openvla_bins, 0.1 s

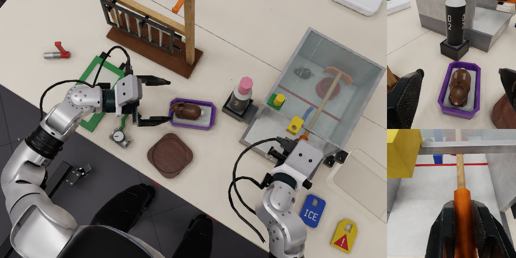R 224 34 756, 47 -61 64, 85 52 -12, 17. L -59 -62 781, 96 -3 27, 10 97 -23, 77. Camera 849, 0 -24 -97

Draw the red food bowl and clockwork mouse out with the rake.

128 129 131 128 128 128 0 128 128 128 128 128 128 238
